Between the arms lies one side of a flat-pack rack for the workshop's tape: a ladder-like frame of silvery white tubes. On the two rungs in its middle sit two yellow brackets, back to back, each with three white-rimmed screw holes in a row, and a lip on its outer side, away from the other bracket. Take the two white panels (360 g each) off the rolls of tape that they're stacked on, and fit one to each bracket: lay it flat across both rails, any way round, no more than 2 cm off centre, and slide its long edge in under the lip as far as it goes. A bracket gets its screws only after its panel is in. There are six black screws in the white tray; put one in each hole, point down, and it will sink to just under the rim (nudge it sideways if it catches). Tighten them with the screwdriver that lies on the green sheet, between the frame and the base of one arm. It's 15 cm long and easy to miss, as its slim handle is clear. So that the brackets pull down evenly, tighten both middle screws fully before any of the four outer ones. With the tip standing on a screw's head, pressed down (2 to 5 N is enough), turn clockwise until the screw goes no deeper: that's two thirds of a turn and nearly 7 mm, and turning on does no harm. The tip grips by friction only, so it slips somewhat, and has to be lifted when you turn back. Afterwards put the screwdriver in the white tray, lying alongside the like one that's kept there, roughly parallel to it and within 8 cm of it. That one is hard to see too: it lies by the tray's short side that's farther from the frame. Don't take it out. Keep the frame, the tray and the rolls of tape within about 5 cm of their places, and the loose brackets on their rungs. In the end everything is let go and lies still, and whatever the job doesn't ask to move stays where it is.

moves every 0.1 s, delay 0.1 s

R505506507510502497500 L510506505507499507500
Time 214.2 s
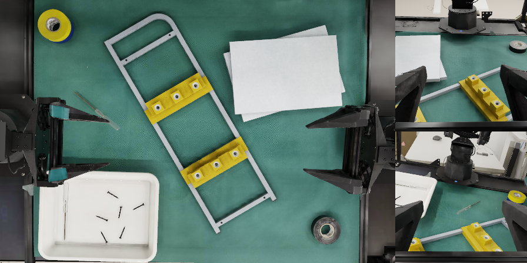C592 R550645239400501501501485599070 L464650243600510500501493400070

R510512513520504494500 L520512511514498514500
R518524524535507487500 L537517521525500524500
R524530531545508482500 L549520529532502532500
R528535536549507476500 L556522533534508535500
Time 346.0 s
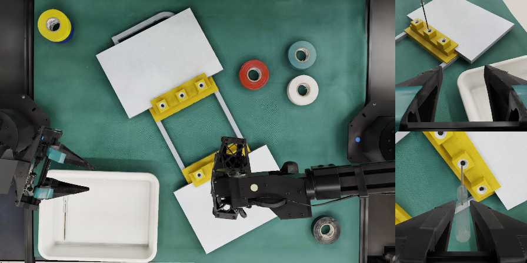C592 R518680228498600499486498401010 L450668225590533472471500404039

R500506499 L500517501501500506500
R501505499 L500516501502500506500
R501505499 L501516502502500506500
R501505499 L501513501502500505500
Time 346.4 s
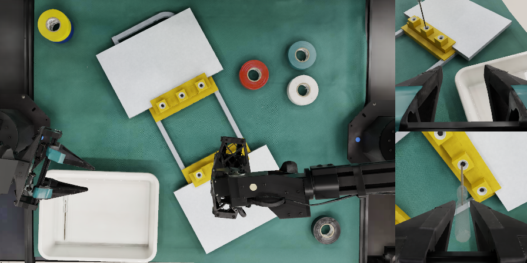C592 R518681228499600499486498401010 L450670224589535472470499405039

R500503500 L501508501501500503500
L500504501
R500502499 L500501501
hold
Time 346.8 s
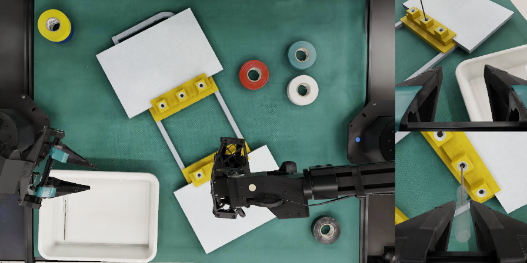C592 R518682228499600499487499401010 L450672225588538472470500405039

hold
hold
hold
hold
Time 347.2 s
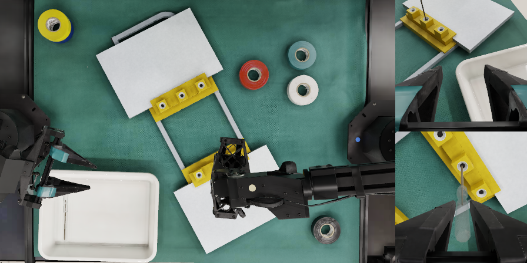C592 R518682227499600499487499401010 L450672225588538472470500405039

hold
hold
hold
hold
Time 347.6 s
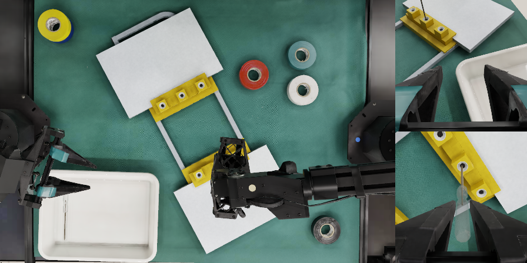C592 R518682227499600499487499401009 L450672225588538472470500405039

hold
R499501501
R497501501
R497501500500524500491
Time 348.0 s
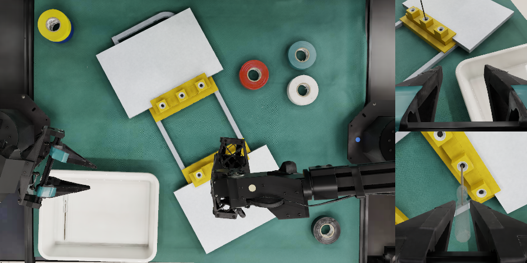C592 R518682227499600499487499401009 L450672225588538472470500405039

R498501501501548500491
R498500501501561500491
R498501501501563500491
R498500502501564500491
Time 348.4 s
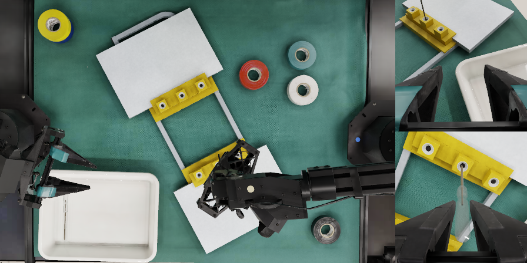C592 R518682227499600499434499425009 L450672225588538472470500405039

R498500502501564500491
R498501502501564500491
R499500502501564500491
R499500502501564501491
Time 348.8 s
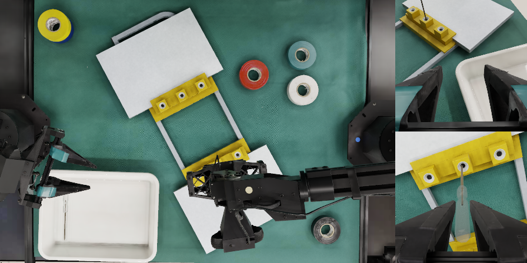C592 R519683226500600500400500498009 L450672225588538472470500405039

R499501503501564500491
R499501502501564500491
R499502502501564500491
R499501503501564500491
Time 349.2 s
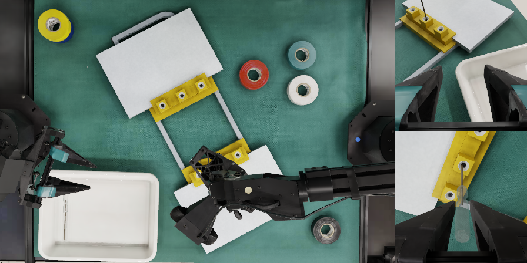C592 R519683225500600501439499579009 L450672225588538472470500405039

R499500502500563500491
R499500503500564500491
R499500502500564500491
R499500502501564500491
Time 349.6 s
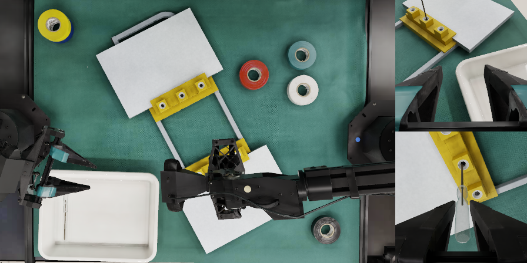C592 R518683225501600500517499599009 L450672225588538472470500405039

R499500502501564500491
R499500502501564501491
R499500502501564501491
R499500503501564501491
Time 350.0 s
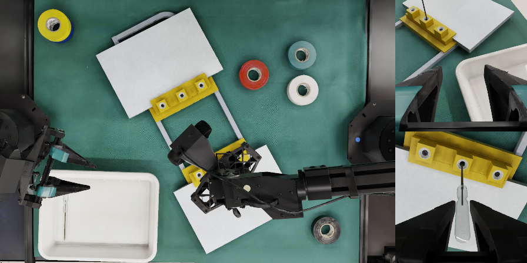C592 R517684225502600500579499562009 L450672225588538472470500405039

R500500502501563500491
R500500503501563500491
R500499503501563501491
R500499503501564501491
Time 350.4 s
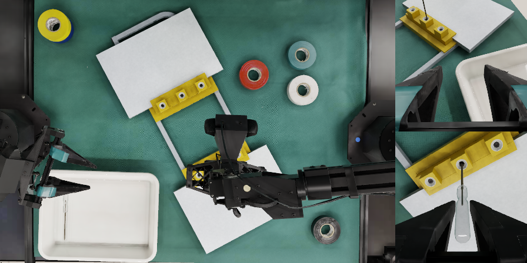C592 R516684225501600499596498474009 L450672225588538472470500405039

R500499502501564501491
R501499503501564500491
R501498503501564500491
R501498502501540500491
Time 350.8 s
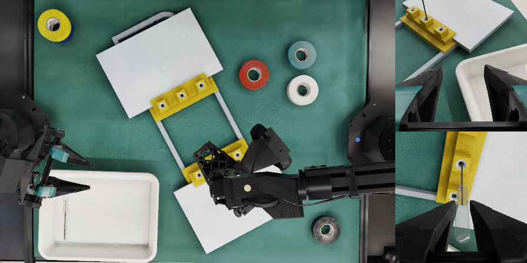C592 R516684226500600498554498416009 L450672225588538472470500405039

R501499502500516500491
R500499503500504500491
R500500502
R500500500500500500491
